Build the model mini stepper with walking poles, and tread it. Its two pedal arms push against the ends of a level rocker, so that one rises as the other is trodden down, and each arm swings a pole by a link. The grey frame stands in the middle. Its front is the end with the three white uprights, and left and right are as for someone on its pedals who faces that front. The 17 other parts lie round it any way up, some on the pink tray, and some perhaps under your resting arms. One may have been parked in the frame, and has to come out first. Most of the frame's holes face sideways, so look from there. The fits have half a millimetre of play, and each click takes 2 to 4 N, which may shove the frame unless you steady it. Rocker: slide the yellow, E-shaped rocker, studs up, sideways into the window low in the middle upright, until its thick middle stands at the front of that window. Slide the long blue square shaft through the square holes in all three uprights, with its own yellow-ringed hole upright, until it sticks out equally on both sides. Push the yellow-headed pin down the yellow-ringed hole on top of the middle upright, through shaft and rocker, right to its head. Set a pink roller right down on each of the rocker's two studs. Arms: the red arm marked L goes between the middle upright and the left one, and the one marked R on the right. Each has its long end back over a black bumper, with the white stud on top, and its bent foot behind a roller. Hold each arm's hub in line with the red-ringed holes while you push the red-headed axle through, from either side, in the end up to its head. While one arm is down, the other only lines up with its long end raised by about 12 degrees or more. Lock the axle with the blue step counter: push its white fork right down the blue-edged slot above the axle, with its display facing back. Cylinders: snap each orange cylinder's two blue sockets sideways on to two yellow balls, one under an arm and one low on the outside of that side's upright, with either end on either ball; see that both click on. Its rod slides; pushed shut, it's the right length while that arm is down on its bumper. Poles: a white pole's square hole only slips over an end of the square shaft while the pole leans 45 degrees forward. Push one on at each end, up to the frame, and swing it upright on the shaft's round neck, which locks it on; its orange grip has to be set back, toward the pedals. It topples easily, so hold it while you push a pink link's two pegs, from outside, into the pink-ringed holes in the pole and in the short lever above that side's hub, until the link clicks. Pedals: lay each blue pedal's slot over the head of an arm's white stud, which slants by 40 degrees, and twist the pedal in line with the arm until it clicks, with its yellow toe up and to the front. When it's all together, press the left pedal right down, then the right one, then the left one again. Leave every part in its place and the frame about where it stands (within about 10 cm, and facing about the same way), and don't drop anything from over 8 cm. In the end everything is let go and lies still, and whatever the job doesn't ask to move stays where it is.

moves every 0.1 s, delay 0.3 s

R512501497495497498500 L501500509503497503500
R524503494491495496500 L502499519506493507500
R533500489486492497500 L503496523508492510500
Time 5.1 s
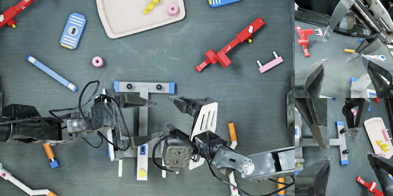C588 R513681249438565544511452587060 L509680246598517511515473405059

R537499489483492498500 L505490524508492512500
R526498492487494500500 L505488520505493508500
R526497489486494502500 L505485513502497508500
R530496485484492504500 L505483509501499510500
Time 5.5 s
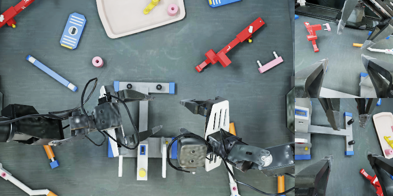C588 R522683246439572531500460592060 L508683250594528518523485404059

R521496489488494504500 L505483507500500506500
R519493490488495507500 L508480497497504505500
R523493487486493509500 L511477489497510506500
R525488486484493513500 L515476481497515505500
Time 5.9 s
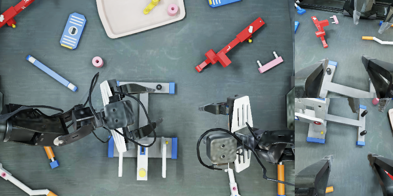C588 R533681242435575513491476597060 L508682253589541522526494404059

R523487488484494515500 L518479477496518503500
R521486491486496517500 L518487476497520502472
R518485496487499519500 L518495477498520502472
R515486500490501518500 L517502480500521502483
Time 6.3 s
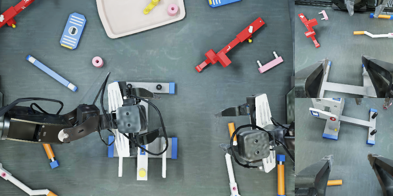C588 R541678238427568495482488598060 L511679248586550508512495401059

R512487503491502517500 L515503481500521502500
R509491505494503513500 L513502481498520501500
R506493506495503511500 L511502482498521501500
R502496506497503506500 L509499483498521500500
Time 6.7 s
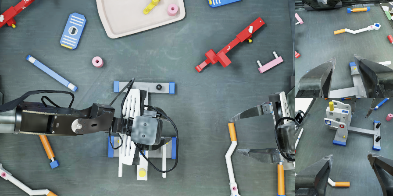C588 R549673236414549484480497598060 L516681239582555485486494401032

R499498504498502503500 L507499484498522500500
R498499503 L505497486498522498500
R498500502 L504495487498522497500
R498500503 L502495490497521497500
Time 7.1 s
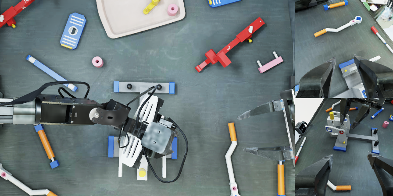C588 R551671237409538484482499598060 L518685231573558463461491408031

R498501503 L500494491496521497500
R498500502 L498492492496521496500
R499501501 L497490493496521495500
L495490495495521495500
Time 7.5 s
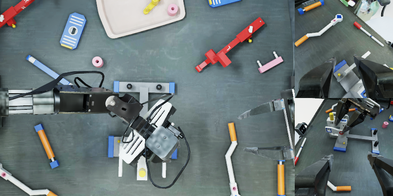C588 R551671237409537484482500598060 L518687225560556443437488423031

L494489498494520494500
L493489501494518494500
L493488502494517494500
L494487503494515494500
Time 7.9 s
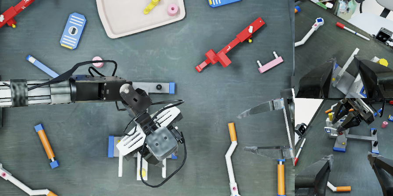C588 R551671238409537484483500599060 L515688221543552426419487443031

L494486504494514494500
L493486506494513494500
L492486506493513494500
L490485509492515493500
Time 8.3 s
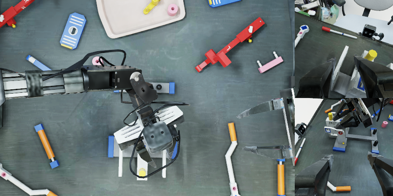C588 R551671238409538484483500599060 L511688220528545415408487462031

L489485510492515492500
L493486509493511493500
L495486508494508494500
L495487508495507495500
